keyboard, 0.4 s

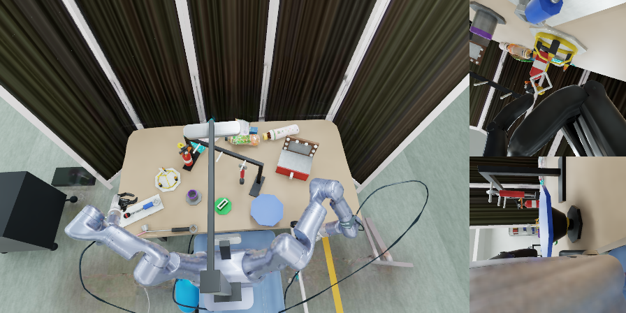R 258 1242 312, -82 16 55, 13 99 -8, 27, tips -10 94 127, -24 111 150, -27 73 96, -43 81 86, -57 79 69. L -518 1221 445, 66 26 71, -74 37 55, 30, tips 20 86 123, 44 110 144, 37 72 85, 53 78 76, 67 77 62. Camera 1331, -1 88 48, 100 1 0

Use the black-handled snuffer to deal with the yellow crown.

R> z5 L> d25 f12 s26 k1 e10 j13 z7
